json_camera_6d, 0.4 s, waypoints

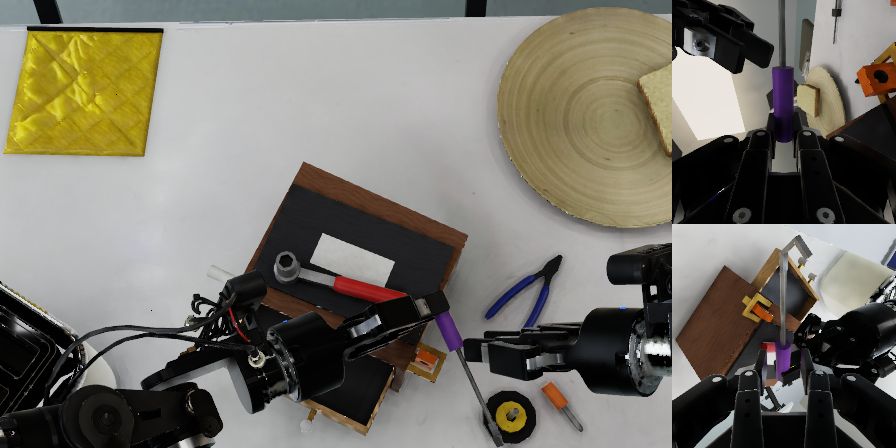R 143 116 963, -74 5 67, -66 11 -74, 33. L 94 82 996, 89 -31 34, -24 32 92, 16. Camera 1175, 0 -33 -94
{"right": {"position": [0.143, 0.116, 0.963], "rotation": [0.105, 0.993, 0.048, -0.662, 0.106, -0.742], "gripper": 0.033}, "left": {"position": [0.094, 0.082, 0.996], "rotation": [0.392, 0.894, -0.216, -0.235, 0.324, 0.916], "gripper": 0.016}}

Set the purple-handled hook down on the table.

{"right": {"position": [0.156, 0.113, 0.951], "rotation": [0.097, 0.994, 0.055, -0.664, 0.106, -0.740], "gripper": 0.034}, "left": {"position": [-0.022, 0.074, 0.977], "rotation": [0.516, 0.826, 0.226, -0.374, -0.020, 0.927], "gripper": 0.000}}
